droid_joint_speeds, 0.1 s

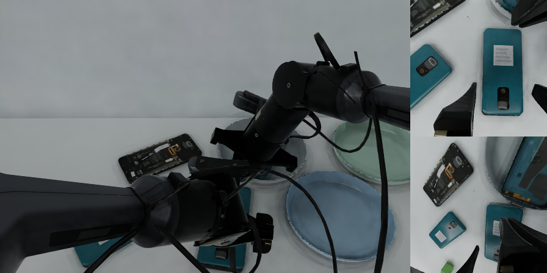R joints 25 125 -98 17 52 26, 423 -41 60, 12 32 -94, -15 -93 -34, 5. L joints -51 115 -72 32 34 -66, 322 -11 35, 42 -9 -90, -18 -98 1, 92. Camera 27 20 524, 72 -1 -69, -1 -100 0

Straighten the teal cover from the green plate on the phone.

[0.00, 0.00, -0.01, 0.00, 0.01, 0.00, 0.95, 0.00, 0.06, 0.05, 0.11, -0.10, -0.12, 0.07]
